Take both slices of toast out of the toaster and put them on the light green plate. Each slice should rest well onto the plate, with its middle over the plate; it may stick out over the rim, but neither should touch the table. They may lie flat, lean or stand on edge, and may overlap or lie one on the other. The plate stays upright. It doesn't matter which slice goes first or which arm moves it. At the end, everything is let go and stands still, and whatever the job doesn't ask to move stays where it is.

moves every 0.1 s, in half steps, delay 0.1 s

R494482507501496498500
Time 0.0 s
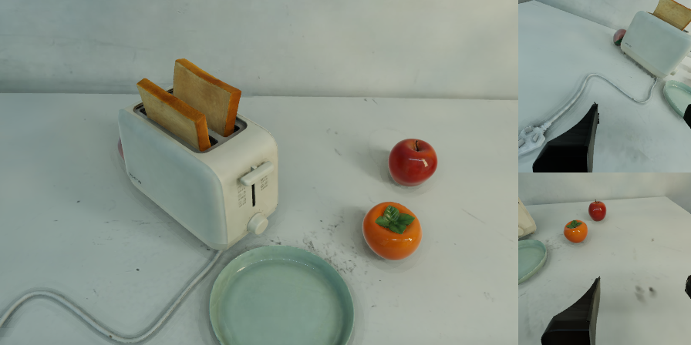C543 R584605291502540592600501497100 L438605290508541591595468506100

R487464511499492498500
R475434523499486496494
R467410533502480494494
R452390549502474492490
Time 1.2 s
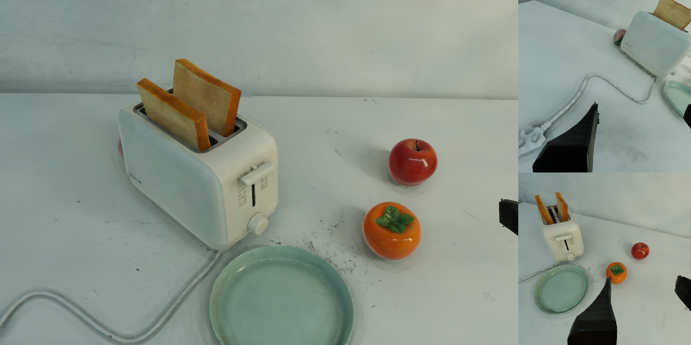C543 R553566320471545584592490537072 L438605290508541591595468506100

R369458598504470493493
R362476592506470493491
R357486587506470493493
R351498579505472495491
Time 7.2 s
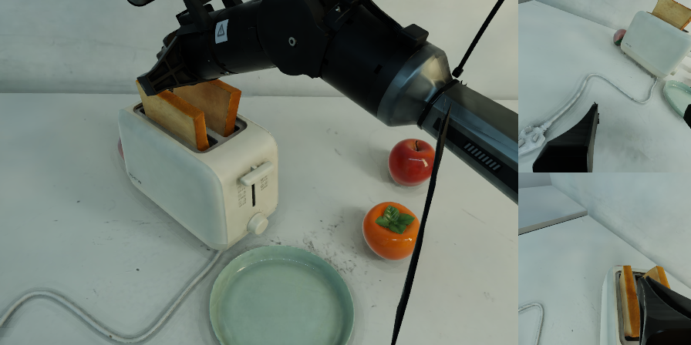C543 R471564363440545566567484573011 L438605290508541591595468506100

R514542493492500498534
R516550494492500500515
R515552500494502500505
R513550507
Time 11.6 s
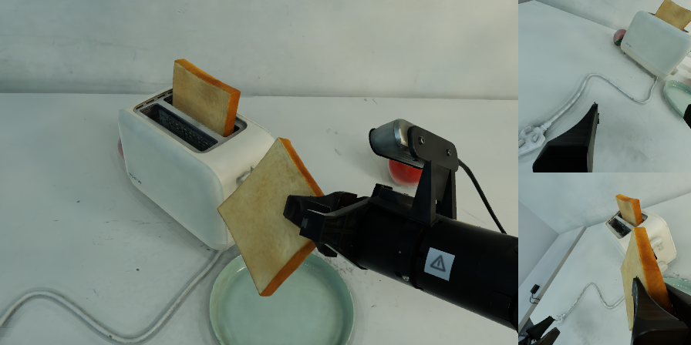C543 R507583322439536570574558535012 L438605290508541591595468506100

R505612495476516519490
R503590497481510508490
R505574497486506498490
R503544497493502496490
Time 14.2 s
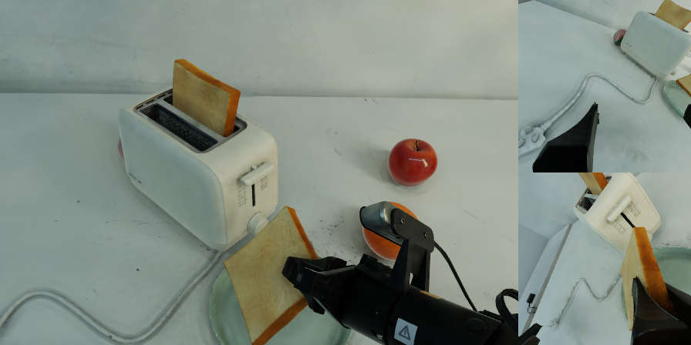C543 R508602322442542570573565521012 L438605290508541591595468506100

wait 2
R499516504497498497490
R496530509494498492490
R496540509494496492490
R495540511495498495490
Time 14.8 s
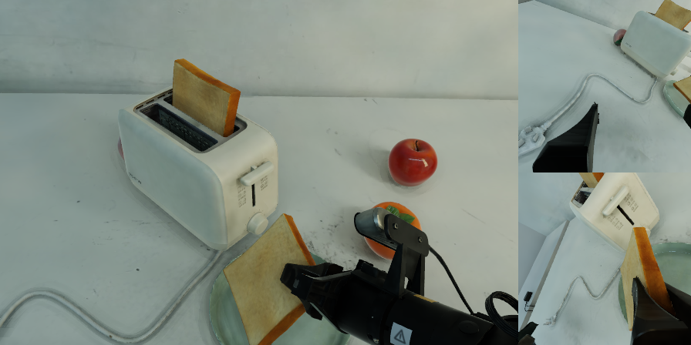C543 R507606322443546568575563521012 L438605290508541591595468506100

R496532509
R496522507
R496506507504498501529
R498500506504498501529
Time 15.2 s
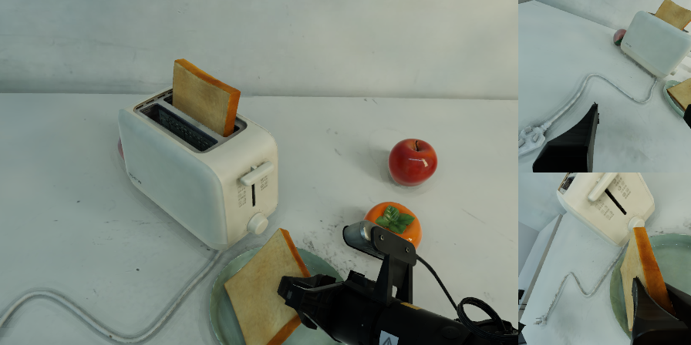C543 R507611322443548567576562520019 L438605290508541591595468506100

R501500504502500501521
hold
hold
hold
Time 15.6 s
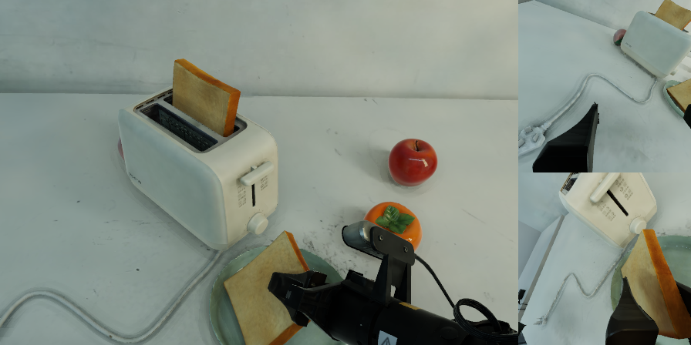C543 R507611322443547567575562521038 L438605290508541591595468506100

hold
R517504507500500500506
R534506513500500500506
R548510515500500500510
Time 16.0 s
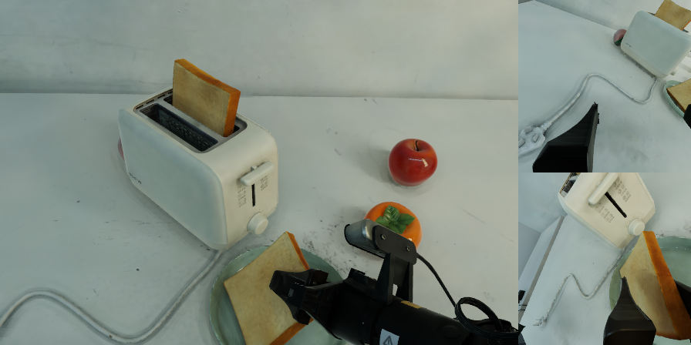C543 R509612324443547568575563520043 L438605290508541591595468506100

R552512516500498500509
R556504515500498500511
R560494516500498500508
R558466515500496500505
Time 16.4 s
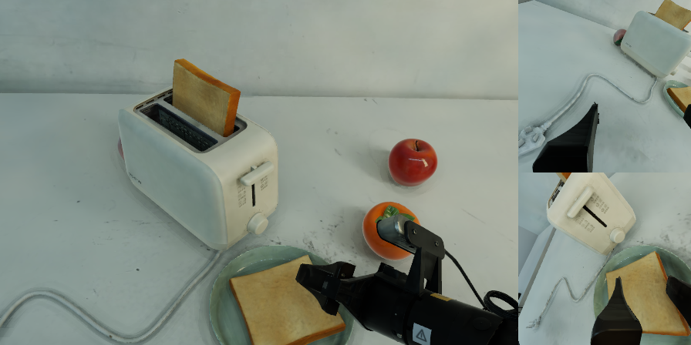C543 R519614327444548568576562519055 L438605290508541591595468506100

R554438514
R526434517509496490500
R503442521518498478500
R486442529524498471500
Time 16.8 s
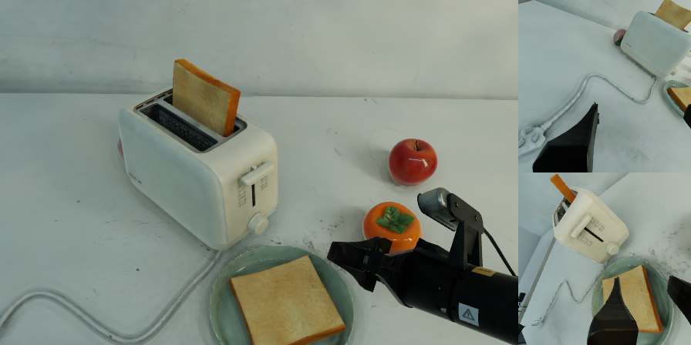C543 R525605330444546569577560523056 L438605290508541591595468506100

R481440532525498469500
R479436534523498469500
R476434535520496470500
R474432535518494472496
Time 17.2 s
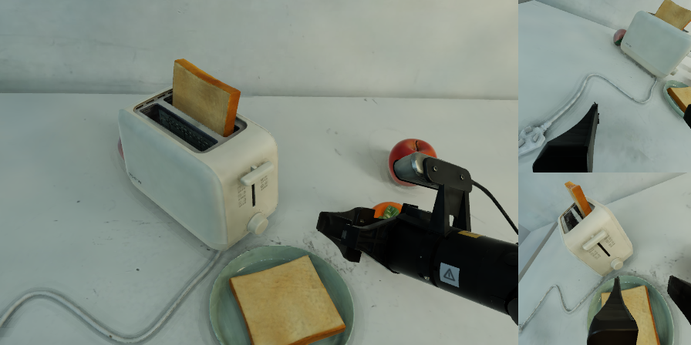C543 R521596336450545574585543531056 L438605290508541591595468506100

R472432534513494473500
R470434536510492476500
R468438535506490477500
R465448538501486480500
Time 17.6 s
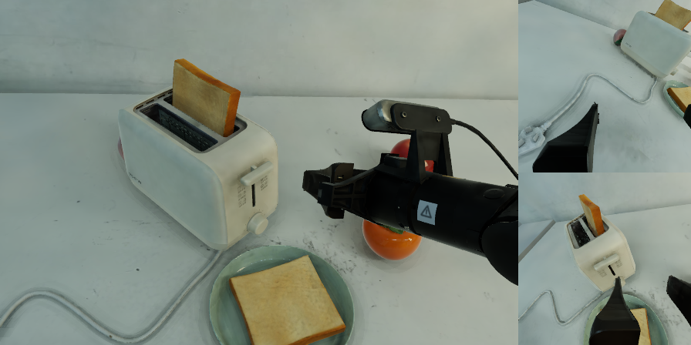C543 R516585343453545576588529537054 L438605290508541591595468506100

R463456540499484479500
R458464541498478483495
R454466542497474487495
R452472547497470489500
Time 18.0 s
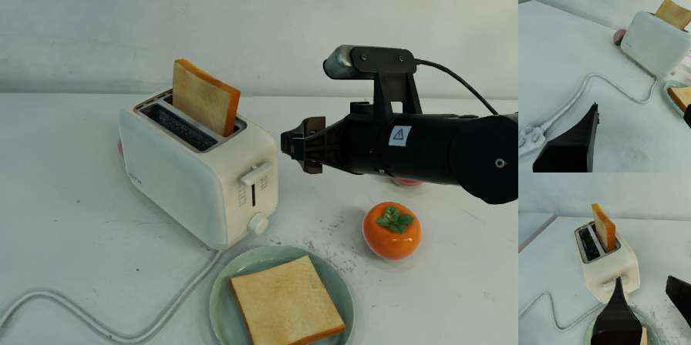C543 R509578351450549571586520546051 L438605290508541591595468506100

R452476549499468489500
R452480547502464492500
R451482543503462497500
R458482534504464499495
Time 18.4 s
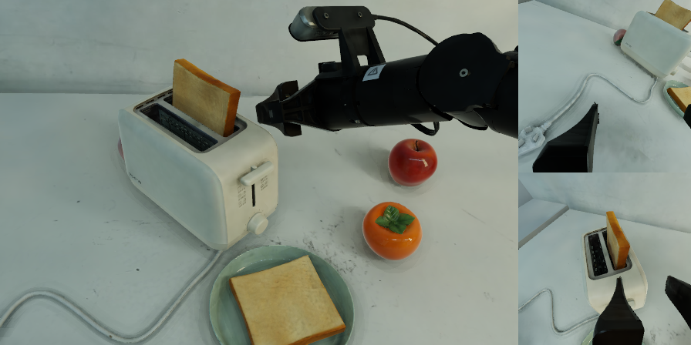C543 R503575359442551564579516559051 L438605290508541591595468506100

R462482527506466502495
R476486512504478501500
R487488501502486501500
R493490494500492500500
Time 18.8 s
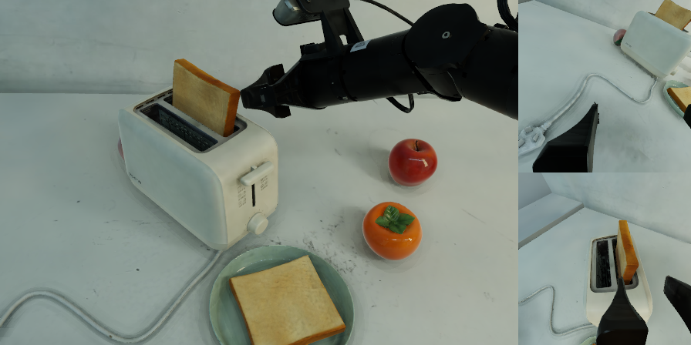C543 R498575365434550556570515570048 L438605290508541591595468506100

R496490493
R496490493
R495490495
R495492495
R496492493
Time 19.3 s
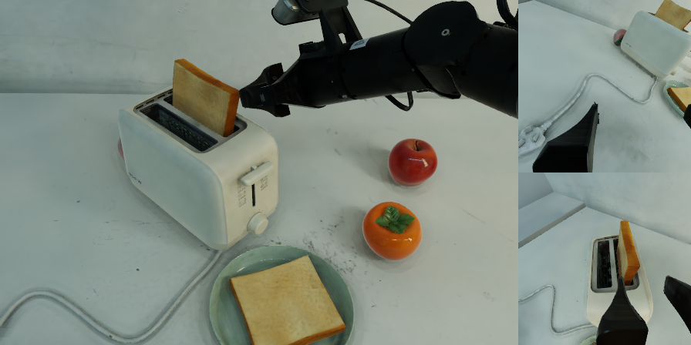C543 R498574365433550555569514571048 L438605290508541591595468506100

R498492493
R498492493
R498492493
R496492493
R496492493
R496492493
R496492493
R496492493
R498492493
R499494496
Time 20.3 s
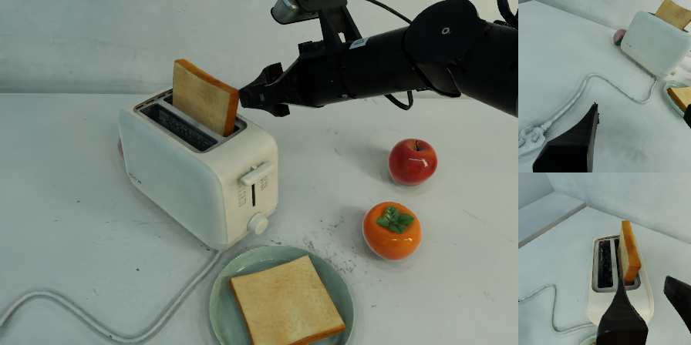C543 R497574364432550554568515572048 L438605290508541591595468506100

R501494498
R500494500
R500494500
R500496500
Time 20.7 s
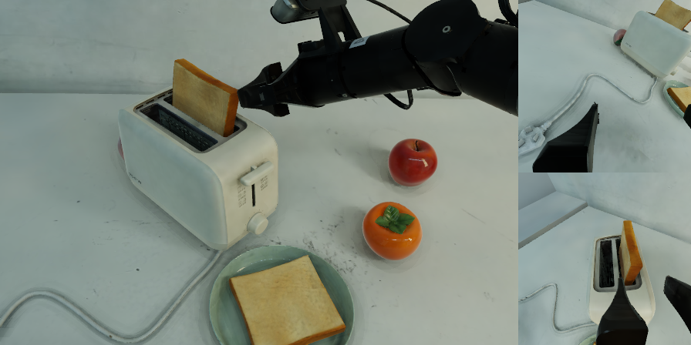C543 R497574364432550554568515572048 L438605290508541591595468506100

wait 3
R489508510
R476518521499502502500
R456534534
R445546545497504503500
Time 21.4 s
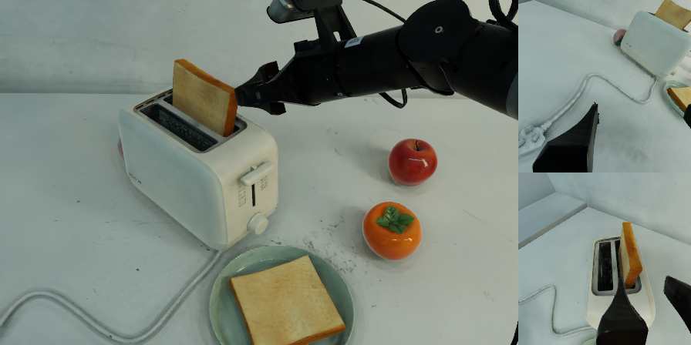C543 R495576367432550554568515572048 L438605290508541591595468506100

R438546548498504501495
R440542546500502500495
R451530537502502501494
R460524527
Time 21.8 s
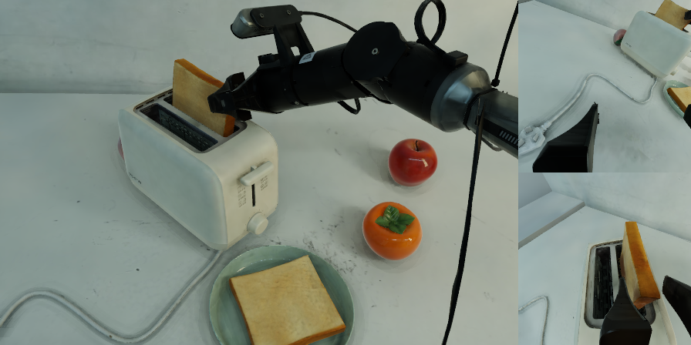C543 R485584375432549554569517571043 L438605290508541591595468506100

R476514512500500500460
R487506503500500500460
R494502498501500498474
R498500499501500498486
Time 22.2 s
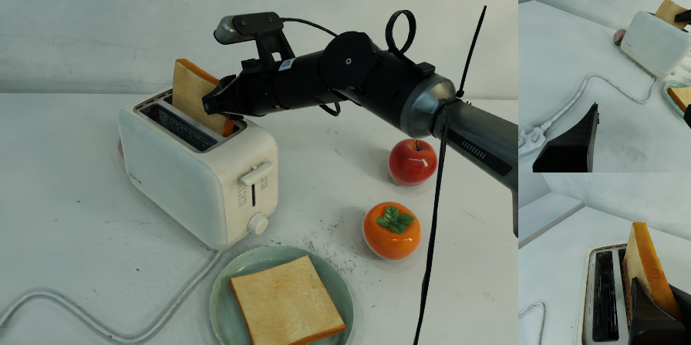C543 R481586377432549554568517571014 L438605290508541591595468506100

R498500499501500498487
R498500499500500500487
hold
R500482500
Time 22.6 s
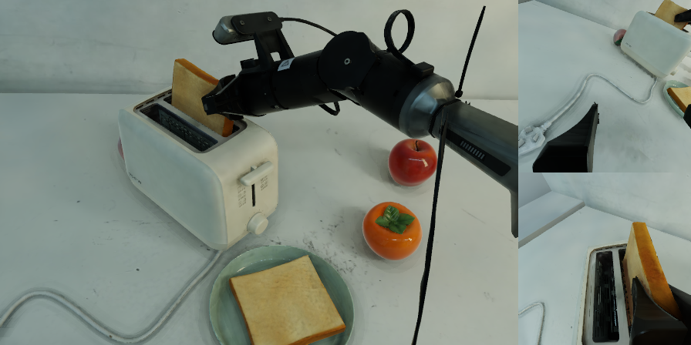C543 R481586377432549554568517571013 L438605290508541591595468506100

R500464500503502503490
R504438501507502506490
R510420503508504508490
R513398499512504511490
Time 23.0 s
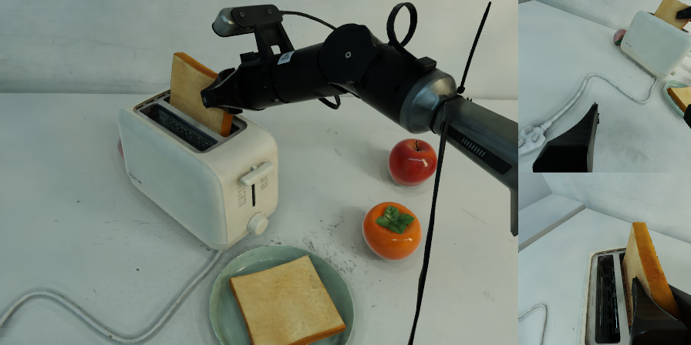C543 R481581377431548554568517571013 L438605290508541591595468506100

R517382498513504512490
R524378488513506512490
R533378476513508512490
R539412454503514511490
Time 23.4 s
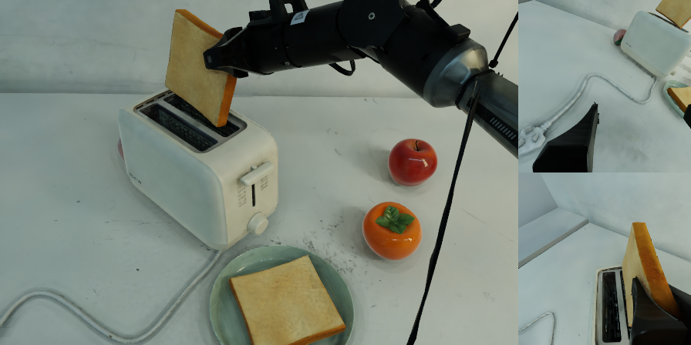C543 R484564375430541558569518571013 L438605290508541591595468506100

R540448440493520511490
R538478435489522512490
R532492432489522512490
R531494428491520512490
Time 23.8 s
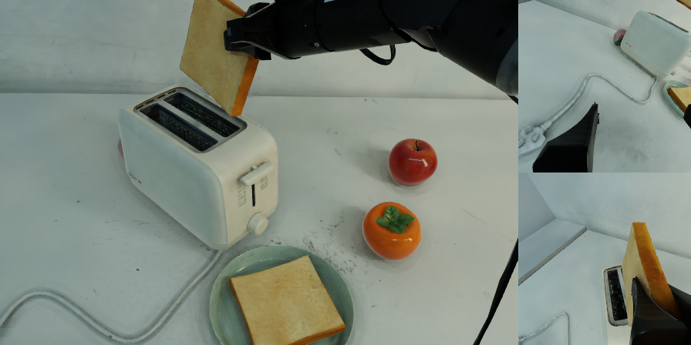C543 R491559365434542563575525561013 L438605290508541591595468506100

R534492426493520513490
R537490421496520515490
R538490417497520518490
R540490411498518522490
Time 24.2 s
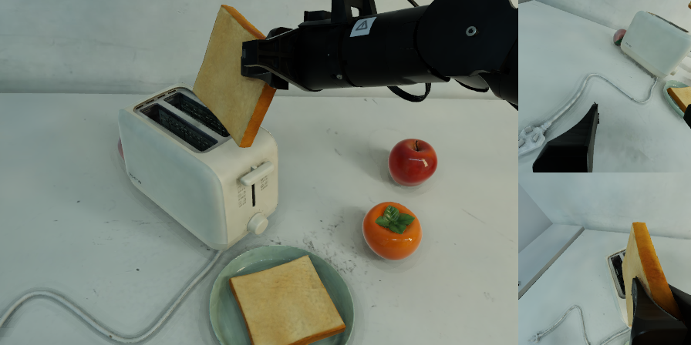C543 R497560352438542567579534551013 L438605290508541591595468506100

R543492408500516523490
R543498406502514525490
R544504404502512525490
R544518404502510525490
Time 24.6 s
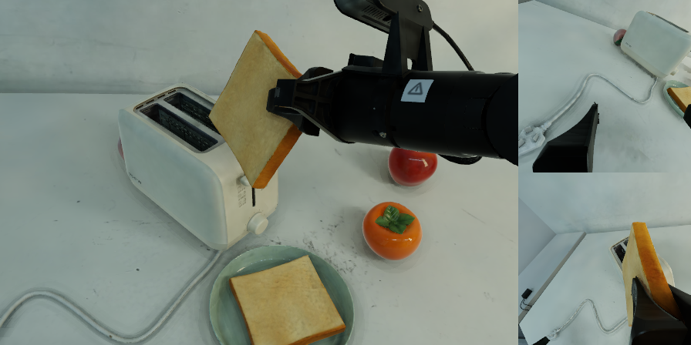C543 R504561335439536571578544544013 L438605290508541591595468506100

R541530405499508527490
R533562422493508525490
R524588438488508524490
R508608471482510520490
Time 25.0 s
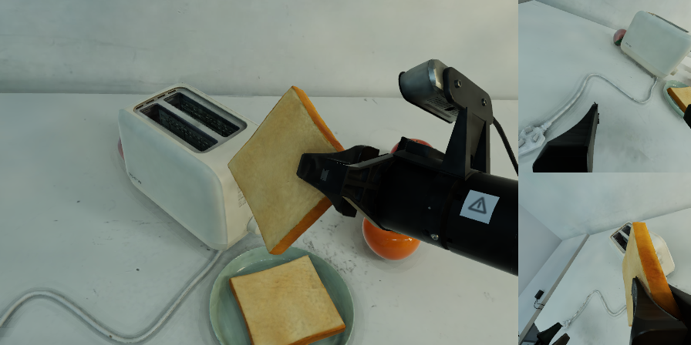C543 R510571321439533572574556536013 L438605290508541591595468506100

R493616496483510516490
R486610513484510512490
R483602516485508510490
R486578513489504503490
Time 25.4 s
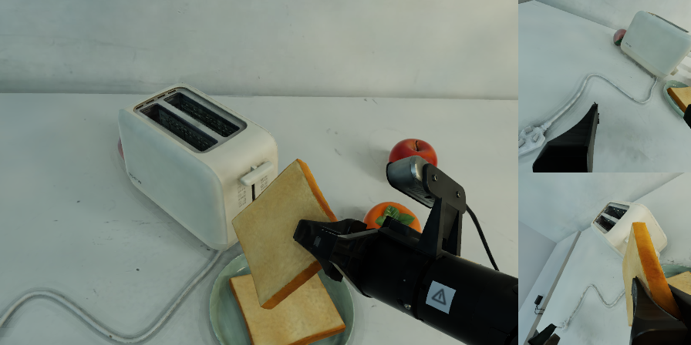C543 R509591322442538572573564524013 L438605290508541591595468506100

R487562509492502498490
R493536504
R494514500
R496500501
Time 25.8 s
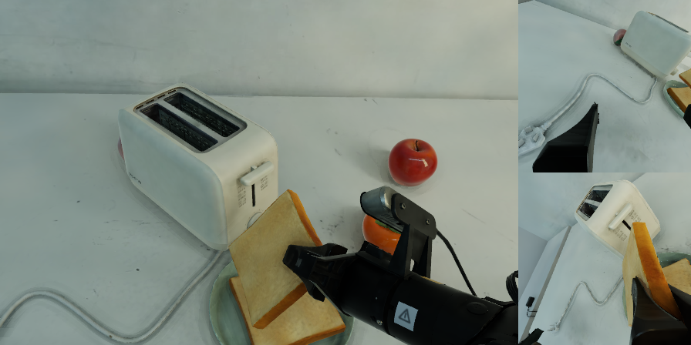C543 R508599323444543571574564520013 L438605290508541591595468506100

R496496501
R496496499
R496494499
R496494499
R496494499
R498494501
R498494499
R496494499
R496494499
R496494499
R498494499
R496494499
R496496499
R496496499
R498494501
R498494499
R496496499
R496496499
R496494499
R496494499
R496496499
R498496499
R498510501
R498526501
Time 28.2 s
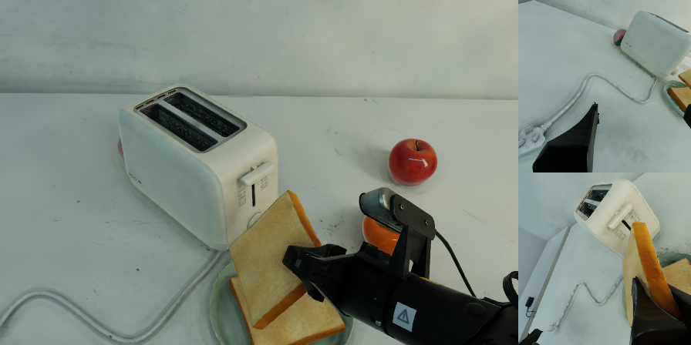C543 R508599324444543571574564520013 L438605290508541591595468506100

R496540499
R499548496
R500540494
R498532493
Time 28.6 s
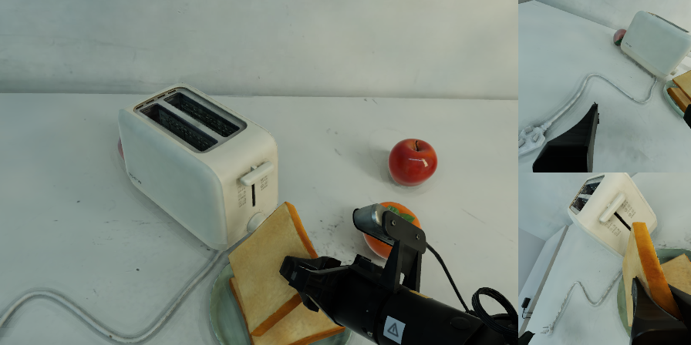C543 R508607324444543571574564520013 L438605290508541591595468506100

R497516495503496503528
R497506495503496503528
R500502494502498501520
R502504494
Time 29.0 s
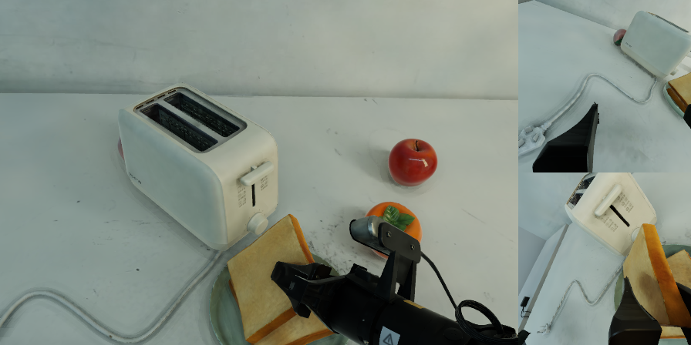C543 R507608324443541571573565521038 L438605290508541591595468506100

R502504494
R502504494
R502504494
R516508500502498501506
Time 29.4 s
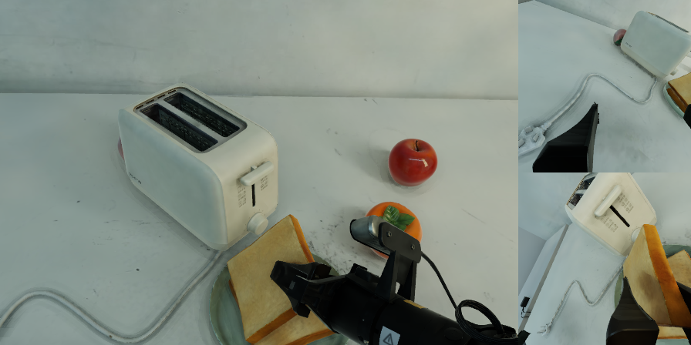C543 R507608324444541571573565521038 L438605290508541591595468506100

R530512504502498501506
R543514509500498500510
R546516512500498500508
R550512513500498500512
